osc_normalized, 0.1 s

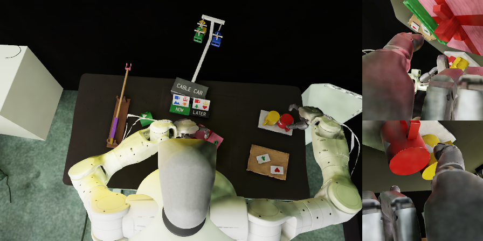R 473 -491 94, 10 35 -93, -96 27 0, 73, tips -41 -54 204, -39 -139 204, -16 -76 100, 4 -80 92, 22 -87 79. L 341 -68 126, -37 -61 -70, 87 -50 -3, 32, tips -35 84 195, -33 123 195, -12 79 98, 5 80 91, 25 86 80. Camera 5 4 1310, 34 2 -94, 4 -100 -1

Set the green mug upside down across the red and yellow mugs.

[0.000, 0.000, 0.000, 0.000, 0.000, 0.000, -0.60, 0.000, 0.000, 0.000, 0.000, 0.000, 0.000, 0.000, 0.000, 0.000, 0.000, 0.000, 0.000, 0.000, 0.000, 0.000, 0.058, 0.026, -0.002, 0.029, -0.030, 0.052, 0.28, 0.000, 0.000, 0.000, 0.000, 0.000, 0.000, 0.000, 0.000, 0.000, 0.000, 0.000, 0.000, 0.000, 0.000, 0.000]
